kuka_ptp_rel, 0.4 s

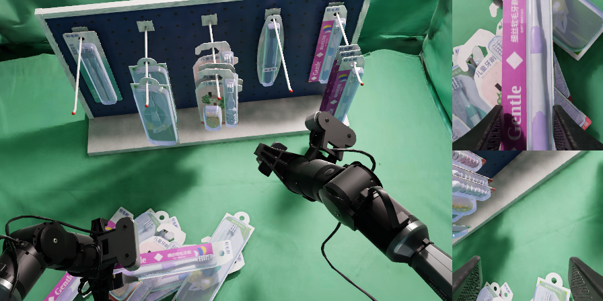R joints 33 88 -68 -6 33 62, 353 -74 207, 56 33 -76, -27 -79 -55, 68. L joints -12 73 -39 -25 50 87, 209 195 105, 12 -43 -90, -98 -16 -6, 39. Camera -8 4 908, 49 2 -87, 0 -100 -2

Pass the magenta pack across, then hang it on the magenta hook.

R: PTP_REL {A1 11.03, A2 6.24, A3 -13.00, A4 -5.29, A5 13.55, A6 21.08}
R: GRIP(68.5)
L: PTP_REL {A1 -23.56, A2 -0.89, A3 -1.11, A4 36.03, A5 -8.56, A6 -56.45}
L: GRIP(28.2)
